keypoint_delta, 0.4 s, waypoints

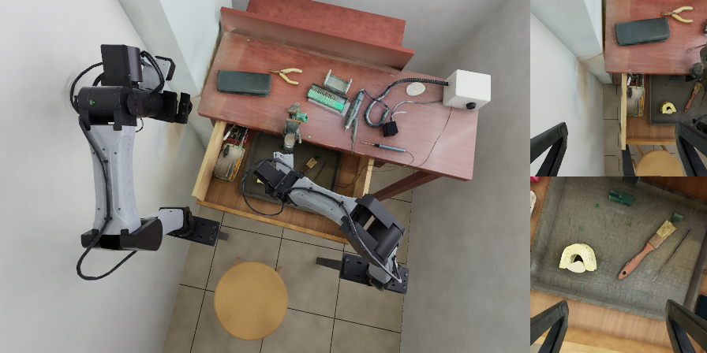R 69 952 229, 8 92 38, 99 -10 3, 84. L -235 634 348, 13 86 49, 98 -2 -22, 98. Camera 962, 0 97 25, 100 0 0

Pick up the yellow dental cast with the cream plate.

R435570522502494511493495513
